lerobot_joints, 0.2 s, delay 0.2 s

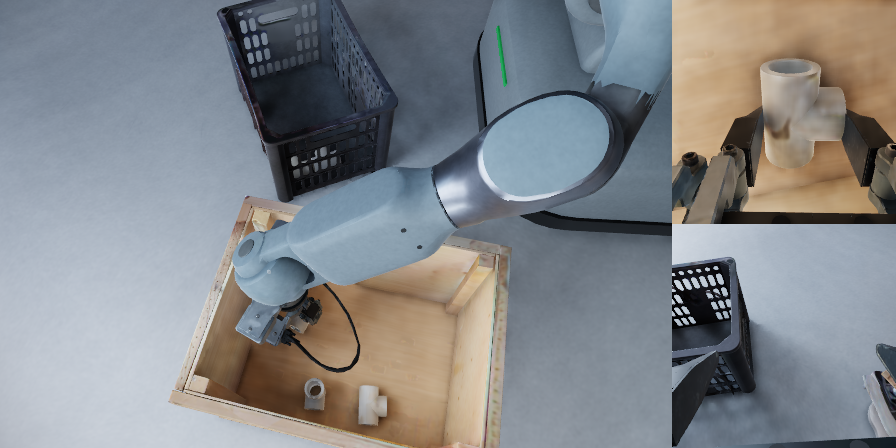R joints -126 64 69 135 33 -24 -23, 302 -332 398, 79 21 -57, 27 -96 2, 101. L joints 32 -45 22 -43 -142 31 -51, 404 479 26, -3 -8 -100, 91 -42 1, 46. Camera 306 713 862, 5 -45 -89, -100 -6 -2
{"right_j1.pos": -126.3, "right_j2.pos": 64.2, "right_j3.pos": 69.4, "right_j4.pos": 135.5, "right_j5.pos": 33.1, "right_j6.pos": -24.2, "right_j7.pos": -23.5, "right_grip.pos": 100, "left_j1.pos": 32.4, "left_j2.pos": -44.9, "left_j3.pos": 22.1, "left_j4.pos": -42.9, "left_j5.pos": -142.4, "left_j6.pos": 30.7, "left_j7.pos": -50.8, "left_grip.pos": 46}

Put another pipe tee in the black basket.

{"right_j1.pos": -126.3, "right_j2.pos": 64.2, "right_j3.pos": 69.4, "right_j4.pos": 135.5, "right_j5.pos": 33.1, "right_j6.pos": -24.2, "right_j7.pos": -23.5, "right_grip.pos": 100, "left_j1.pos": 33.6, "left_j2.pos": -40.9, "left_j3.pos": 20.9, "left_j4.pos": -50.0, "left_j5.pos": -145.3, "left_j6.pos": 28.8, "left_j7.pos": -54.5, "left_grip.pos": 36}
